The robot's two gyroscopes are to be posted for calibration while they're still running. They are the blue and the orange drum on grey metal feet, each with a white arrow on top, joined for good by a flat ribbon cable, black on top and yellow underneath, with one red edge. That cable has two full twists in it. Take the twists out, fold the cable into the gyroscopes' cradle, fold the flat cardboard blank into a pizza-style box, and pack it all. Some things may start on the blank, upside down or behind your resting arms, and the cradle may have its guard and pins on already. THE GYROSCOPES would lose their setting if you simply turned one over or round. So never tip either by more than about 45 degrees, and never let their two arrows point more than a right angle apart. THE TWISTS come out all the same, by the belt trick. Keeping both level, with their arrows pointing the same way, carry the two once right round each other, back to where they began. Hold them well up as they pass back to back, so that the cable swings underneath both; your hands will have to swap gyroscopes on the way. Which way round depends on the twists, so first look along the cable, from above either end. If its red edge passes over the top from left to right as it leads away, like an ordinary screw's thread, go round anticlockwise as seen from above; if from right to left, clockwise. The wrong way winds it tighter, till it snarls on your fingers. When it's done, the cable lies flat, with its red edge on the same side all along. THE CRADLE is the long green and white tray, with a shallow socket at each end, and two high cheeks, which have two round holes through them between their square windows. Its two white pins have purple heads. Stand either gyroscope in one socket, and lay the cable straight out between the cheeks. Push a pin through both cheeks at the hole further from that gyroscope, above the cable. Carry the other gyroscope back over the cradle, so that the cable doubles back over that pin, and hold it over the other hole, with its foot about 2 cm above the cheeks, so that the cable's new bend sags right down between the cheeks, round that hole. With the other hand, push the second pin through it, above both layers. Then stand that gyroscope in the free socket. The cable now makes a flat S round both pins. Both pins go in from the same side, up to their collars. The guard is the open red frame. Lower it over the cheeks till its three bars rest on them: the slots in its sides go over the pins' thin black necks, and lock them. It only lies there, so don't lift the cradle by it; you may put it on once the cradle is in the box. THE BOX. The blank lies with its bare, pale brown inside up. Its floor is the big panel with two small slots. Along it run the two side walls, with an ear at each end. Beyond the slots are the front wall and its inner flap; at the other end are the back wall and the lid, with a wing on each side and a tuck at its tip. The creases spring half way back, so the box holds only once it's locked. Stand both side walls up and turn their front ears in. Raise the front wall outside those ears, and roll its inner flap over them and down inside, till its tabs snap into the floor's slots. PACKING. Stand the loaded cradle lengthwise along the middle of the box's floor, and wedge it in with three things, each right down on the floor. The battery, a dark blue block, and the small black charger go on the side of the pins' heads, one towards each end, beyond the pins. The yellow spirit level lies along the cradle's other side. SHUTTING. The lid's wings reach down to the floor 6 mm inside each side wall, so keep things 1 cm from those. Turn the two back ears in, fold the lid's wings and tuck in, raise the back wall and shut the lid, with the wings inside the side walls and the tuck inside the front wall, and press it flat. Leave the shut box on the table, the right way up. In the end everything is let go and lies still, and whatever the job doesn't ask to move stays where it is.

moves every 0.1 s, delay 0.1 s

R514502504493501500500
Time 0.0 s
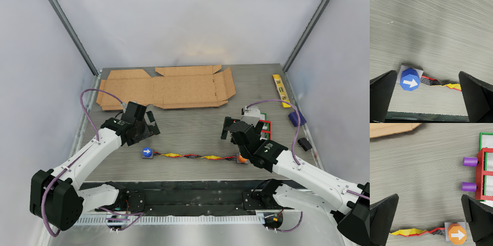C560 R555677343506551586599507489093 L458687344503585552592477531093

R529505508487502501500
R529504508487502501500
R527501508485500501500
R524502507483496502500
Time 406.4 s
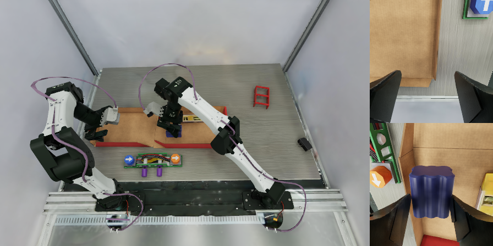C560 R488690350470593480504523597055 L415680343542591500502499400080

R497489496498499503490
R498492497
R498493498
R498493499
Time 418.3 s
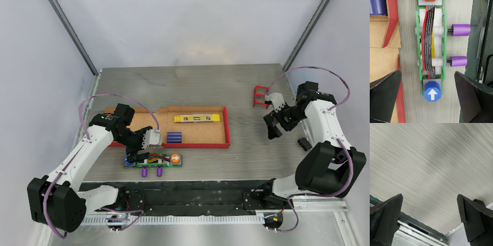C560 R603681343477594527581503558080 L463685319553585496498497400080

R531504491496505500500 L518498501502496494500
R532504493496504500500 L510498506501495495500
R540503494496506500500 L506499505501496496500
R533503495496506501500 L506499504501498496500
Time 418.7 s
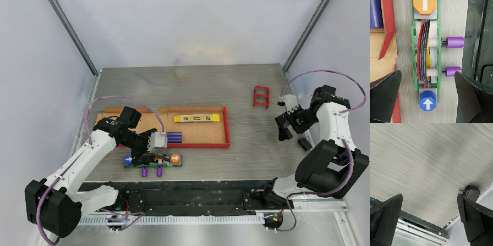C560 R614681341482594530586501551080 L466685318554584498500497400080

R531504496496505501506 L505499504502499496500
R531505496497505501506 L505499504502499496500
R535505496497506501500 L505499504502499496500
R531505496497505502500 L506499504502499496500
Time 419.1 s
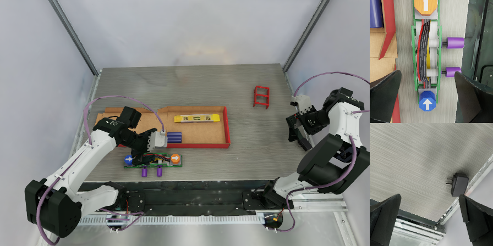C560 R625682339485594532590499543086 L466685318554584498501497400080

R524509499497503502500 L506499504502499496500
R517512501498501502500 L505499504502499496500
R515514501498500502500 L505499503501499496500
R513514501 L505499503501499496500
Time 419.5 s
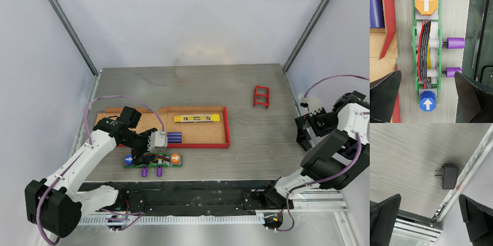C560 R632683339488594532592499539086 L466685319554584498501497400080

R511514501498500503500 L505499503501499496500
R508514501497500503500 L505499503501499496500
R507513500497500503500 L505499503501500496500
R506513500497500503500 L506499503501500496500
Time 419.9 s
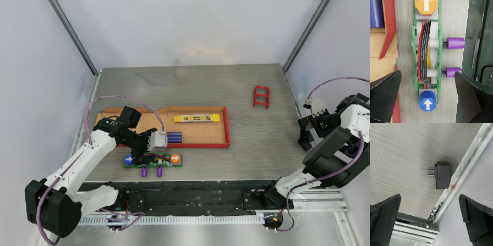C560 R636685339489594533592498538086 L466685319554584498501497400080

R506513499497500503500 L506499503501500496500
R505512499497500504500 L506499503502500497500
R502511499497499504500 L505499503502500497500
R500510499497499504500 L505499503502499497500
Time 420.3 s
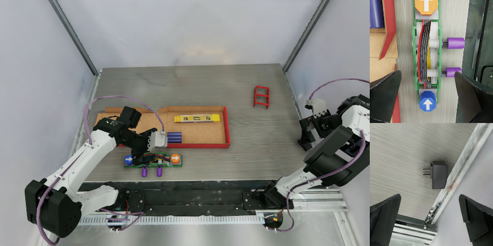C560 R638687339489594533593497538086 L466685319554584498501497400080

R498508500497499504500 L505499503501499497500
R498508500497499504500 L505499503501499497500
R497508500497499504500 L505499503502499497500
R497508500497499504500 L505499503502499497500
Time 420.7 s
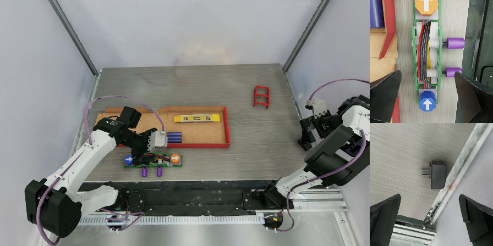C560 R638687339490594533593497538086 L466685319554584498501497400080

R497508499497499504500 L505499503502500497500
R497508499497499504500 L505499504502500497500
R497508499497499505500 L505499504502500497500
R497508499497499505500 L505499503502500497500
R497508499497499505500 L505499503502500497500
R497508499496499505500 L505499503502500497500
R497508499496499504500 L505499503502500497500
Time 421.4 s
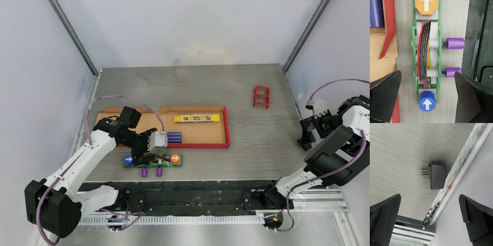C560 R638687339489594534592497538086 L466685319554584498501497400080

R497506499497500504500 L505499503502500497500
R497503499498500503500 L505499503501500497500
R497502499498500503500 L504499502501500497500
R497502499498500503500 L503499501
